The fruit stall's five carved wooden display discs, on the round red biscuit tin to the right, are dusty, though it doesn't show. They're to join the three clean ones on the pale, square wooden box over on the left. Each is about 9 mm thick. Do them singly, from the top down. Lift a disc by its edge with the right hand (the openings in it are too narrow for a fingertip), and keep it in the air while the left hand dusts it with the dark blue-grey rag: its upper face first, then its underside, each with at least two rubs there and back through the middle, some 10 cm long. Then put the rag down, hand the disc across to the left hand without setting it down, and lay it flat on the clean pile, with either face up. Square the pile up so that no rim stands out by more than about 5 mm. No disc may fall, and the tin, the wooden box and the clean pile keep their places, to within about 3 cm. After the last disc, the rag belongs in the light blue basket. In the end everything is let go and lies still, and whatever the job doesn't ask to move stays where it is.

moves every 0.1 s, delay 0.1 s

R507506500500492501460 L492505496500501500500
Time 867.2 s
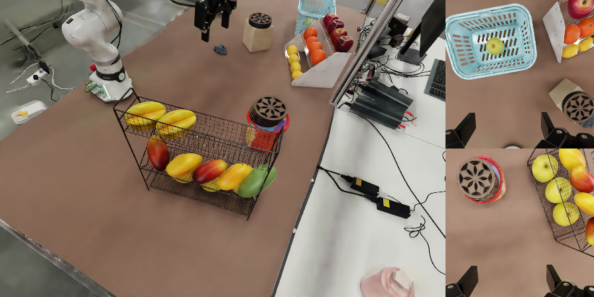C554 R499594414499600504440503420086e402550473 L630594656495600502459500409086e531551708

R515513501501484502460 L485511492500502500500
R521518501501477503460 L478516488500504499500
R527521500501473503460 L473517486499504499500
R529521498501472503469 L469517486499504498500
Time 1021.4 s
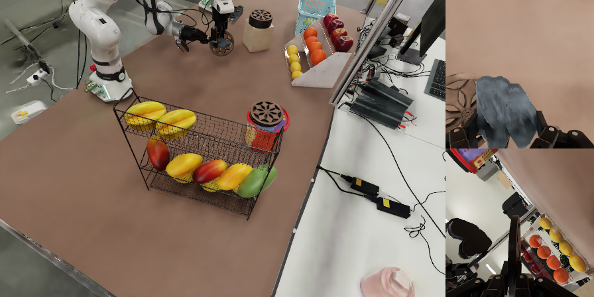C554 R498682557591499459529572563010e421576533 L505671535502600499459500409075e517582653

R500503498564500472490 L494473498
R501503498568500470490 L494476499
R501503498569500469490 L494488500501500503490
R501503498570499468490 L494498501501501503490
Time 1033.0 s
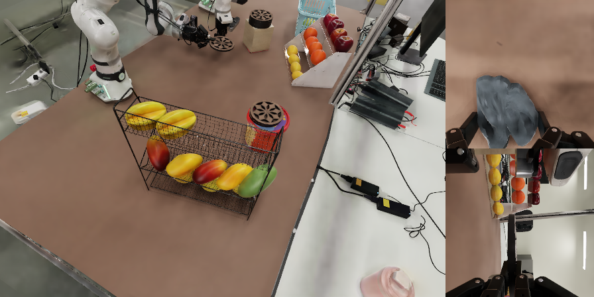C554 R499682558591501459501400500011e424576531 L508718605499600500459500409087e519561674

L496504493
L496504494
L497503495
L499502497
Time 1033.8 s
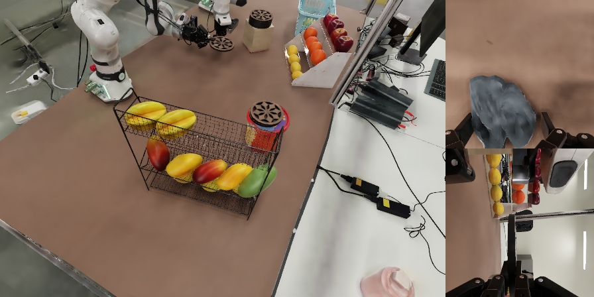C554 R499682557591501459501400500010e424576531 L507720602500600500459500409086e519562673

L500498502
L500499502
L500499502
L500499502
L500499502
L500499502
L500499502
L500499502
L500499502
L500499502
L500499502
L500499502
R500500500486500506490 L501484502
R500500500472500513490 L501468501
R500500500461500518490 L501456501
R500499500455500520490 L502447501
R500499500453500522490 L504444503
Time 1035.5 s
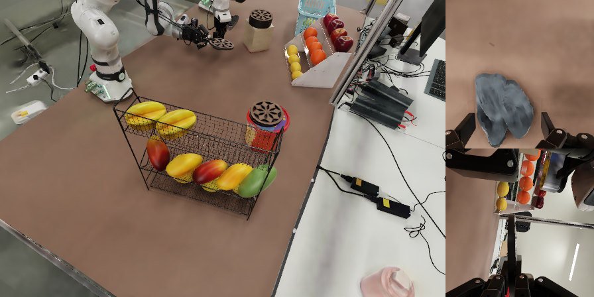C554 R499682557591500459514406530010e424577531 L507711601501600501459501409086e517559678

R500499500453501522490 L504446504
R500500499449501523490 L505447502499501501463
R500500499445501525490 L504449499499502502463
R499500499453501522490 L504459498500502502466
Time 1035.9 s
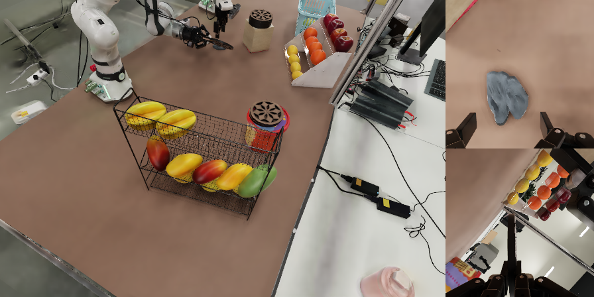C554 R499682557591500459531436570010e424577531 L508696600502600500460501408073e513553689

R499500500448501524490 L504461492500502502476
R498500500442501527490 L504462484500501502487
R498500500455501521490 L505462473500501503500
R498500500473501514490 L505462466500501503500
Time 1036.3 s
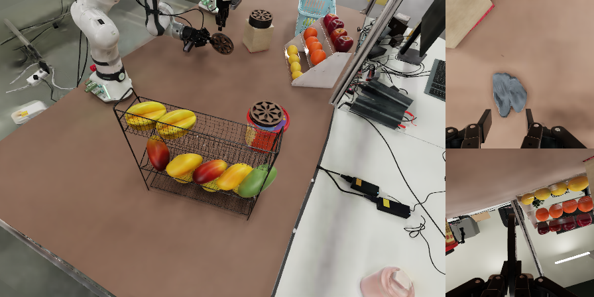C554 R499682557591499460540488591010e424577531 L510684598503600500460501409050e509550695

R498500500487501507490 L505465460500502504500
R498500499493502505490 L505469457500502504500
R498500499496502503490 L506473454501502505500
R498500499498502503490 L506476452501502505500
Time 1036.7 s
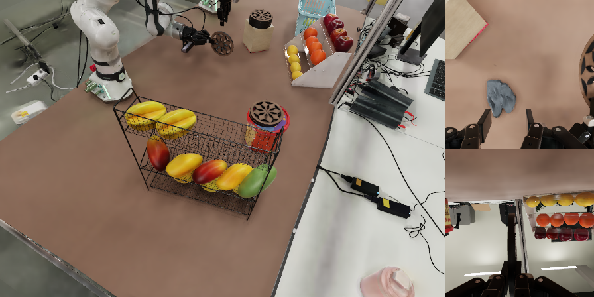C554 R499683557591499459541499591010e423577532 L512673589504600499460501408050e510550695

L506480449501502505500
L506482447501502504500
R501498501 L504486444501502504500
R501497500 L501489442501502503500
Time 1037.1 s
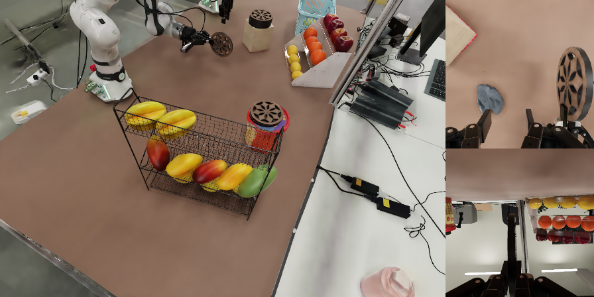C554 R498683557591500458542501591010e422577532 L514665577503600499459500409050e513552690

R501498499 L498496454501501503500
L493500456502501503500
L491503460502500503500
L491502460501500503500
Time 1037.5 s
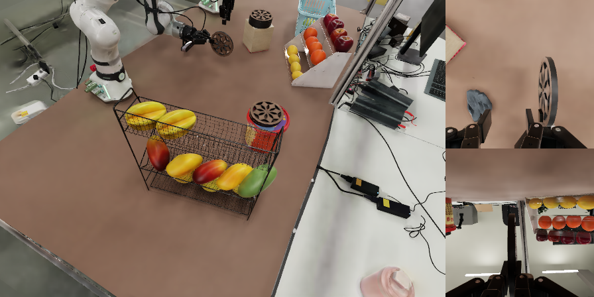C554 R499682557591501458542500591010e422576532 L513662568503600499458500409050e516556683

L494503467
L495505470
L496506473
L496506475
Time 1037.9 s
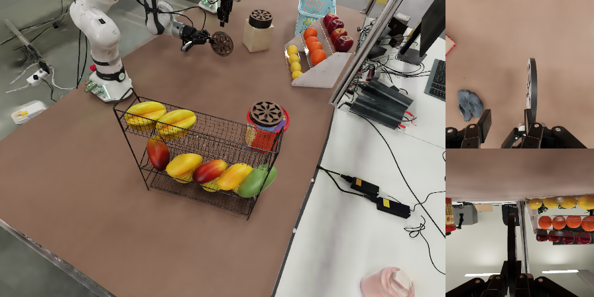C554 R499683557591501458542501591010e422576532 L511661561502600499458500409050e517559677

L496506477
L497506478
L497506479
L498506479
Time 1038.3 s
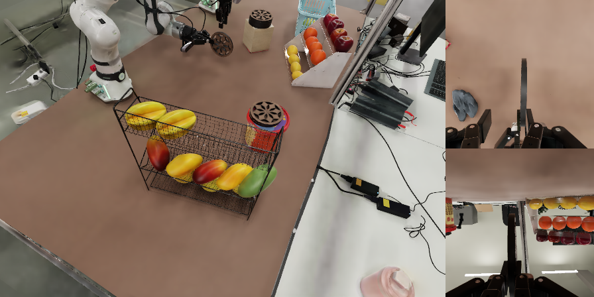C554 R499683557591501458542501591010e422576532 L509661557502600499458500409050e518561674

L498506480
L499506482
L500506485
L502506488
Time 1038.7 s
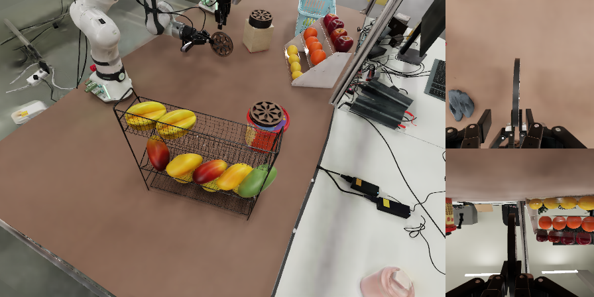C554 R499683557591501458542501591010e422576532 L508661555501600499458500409050e518563672

L502506489
L503506490
L502505491
L501504493
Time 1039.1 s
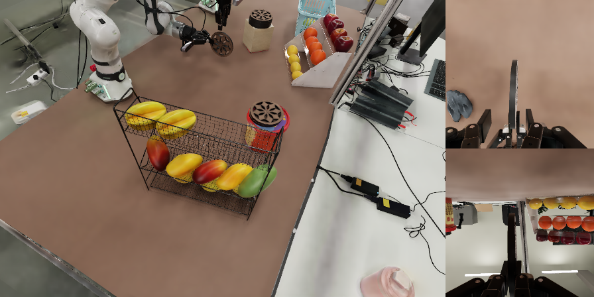C554 R499683557591501458542501591010e422576532 L509662553501600500459500409050e518564670

L500502496
hold
hold
L500498502
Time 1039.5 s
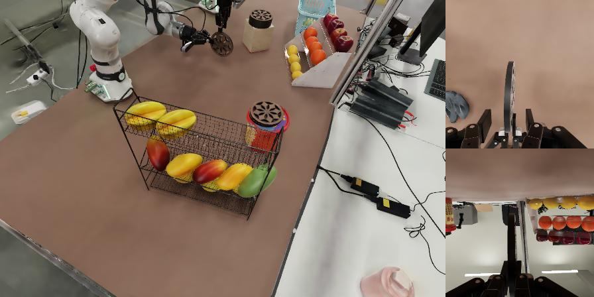C554 R499683557591501458542501591010e422576532 L508663552500600500459500409050e519566668

L500498502
L501499502
L501499503
L501499503
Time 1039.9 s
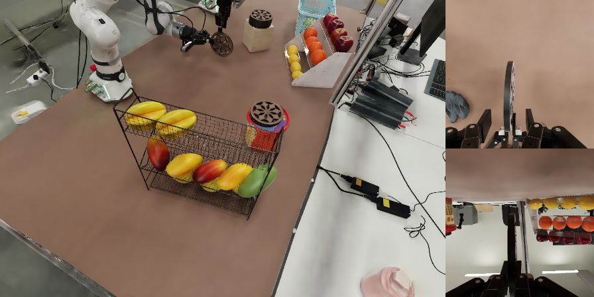C554 R499683557591501458542501591010e422576532 L508663552500600500459500409050e519566668

L501499503
L501499503
L501499503
L501514503
L501529504
L501531503
L499529499
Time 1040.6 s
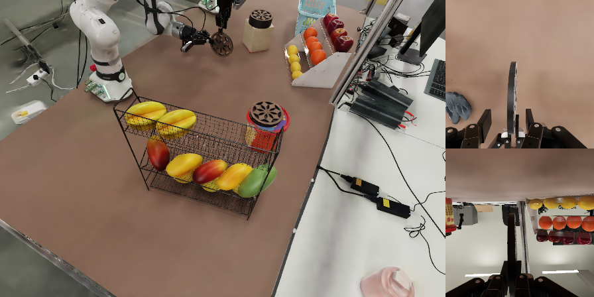C554 R499683557591501458542500591010e422576532 L509666553500600501458501409050e519566668

L498525495
L497517494
L497513493
L497509493
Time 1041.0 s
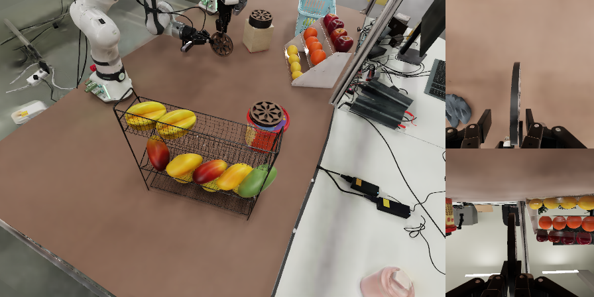C554 R499683557591501458542500591010e422576532 L510671554500600502458502409050e519567667

L497508493
L497508493
L497508493
L497507495498499500460
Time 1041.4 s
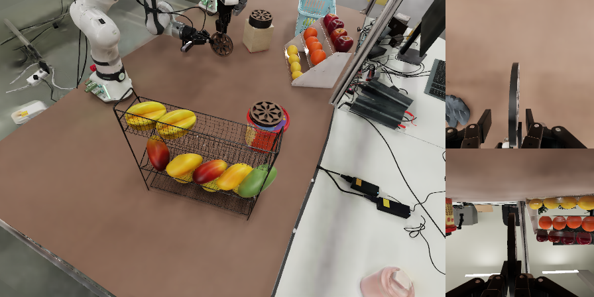C554 R499683557591501458542500591010e422576532 L509672553500600501458501409050e519567667

L498505497499499500460
L499503498500499500460
L500500499500499500463
L500499499500499500473
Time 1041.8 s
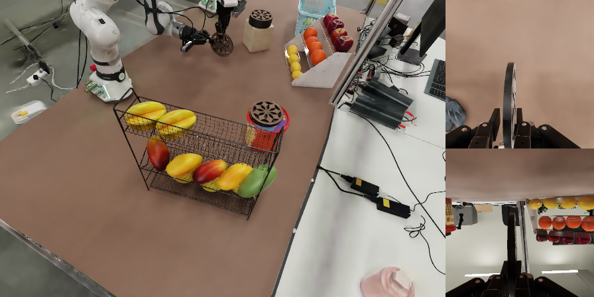C554 R499683557591501458542500591010e422576532 L509674553500600500458500409016e520568666

L500498499500499500483
L501498500500499500489
L501498500500500500489
L500498500500500500489
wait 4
R500500500499500500522
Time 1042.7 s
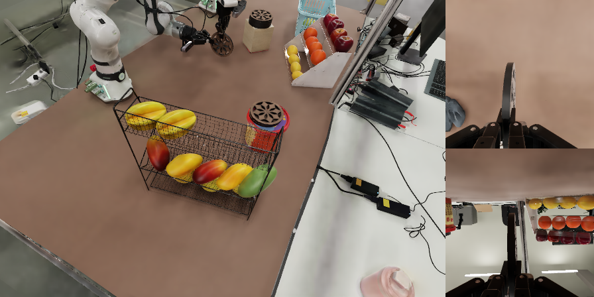C554 R499683557591501458542500591010e422576532 L509674553500600500458500409010e520568666

R500500500499500500522
R500500500499500500521
R500500500500500500513
hold
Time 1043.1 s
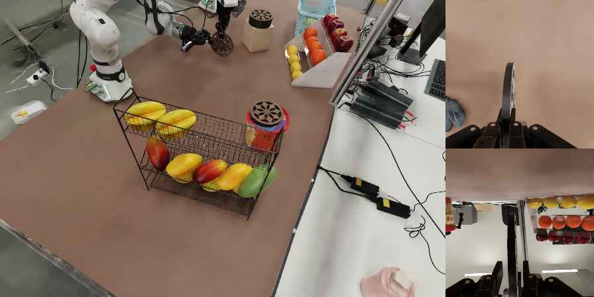C554 R499682557591500458542500591032e422576532 L509673552500600500458500409010e520568666

hold
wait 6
R487501506 L507494498
R474501512 L513488495
R470497497 L518482502
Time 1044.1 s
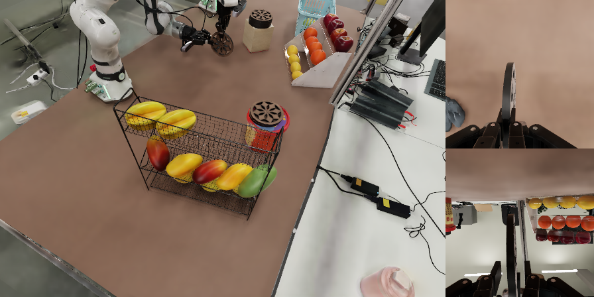C554 R497682558591501459541500591032e422575532 L509672552500600499459500409010e520567667

R470494479 L521479511
R476492465 L519480517
R484489454 L516479524
R490486449 L512480530
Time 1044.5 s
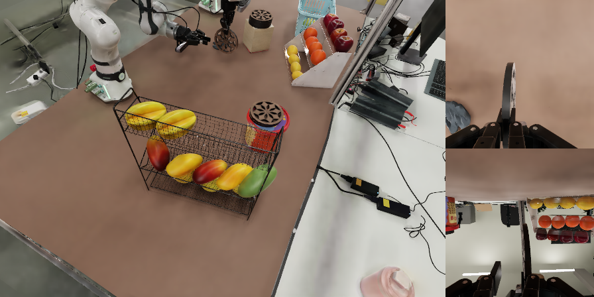C554 R490682553592500460540501592032e419573531 L516666553502600499459500409010e520565670

R495486450 L508482533
R502488449505504504500 L507482536
R507490450508506507500 L505482538
R511491454510506508500 L504484537
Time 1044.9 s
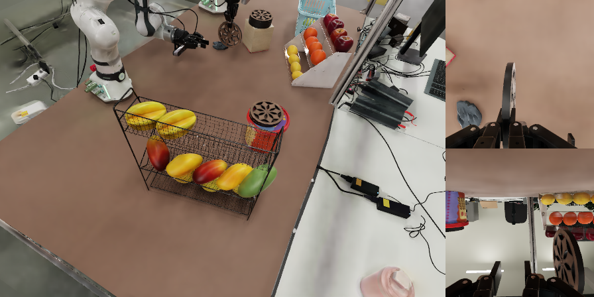C554 R490679539590501457543501590032e417567524 L519660559502600499459500409010e519560676

R515490454511507509500 L502485536504502499490
R518491456511507509500 L502487535506504496490
R518492460510506509500 L500489531508505495490
R520492461510505510500 L501490529510507492490
